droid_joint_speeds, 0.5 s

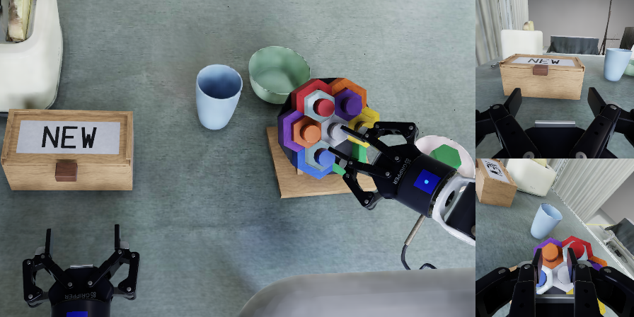R joints -8 -22 21 -96 99 -26 5, 437 -122 154, 73 61 -30, 66 -53 52, 33. L joints 18 3 -4 -82 -80 2 28, 351 255 80, 100 -1 -1, -1 -100 5, 88. Camera -24 178 845, 53 -17 -83, -11 -99 13

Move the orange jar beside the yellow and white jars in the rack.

[-0.14, 0.03, 0.19, 0.06, 0.08, 0.08, 0.14, 0.63, 0.00, 0.00, 0.00, 0.00, 0.00, 0.00, 0.00, 0.00]
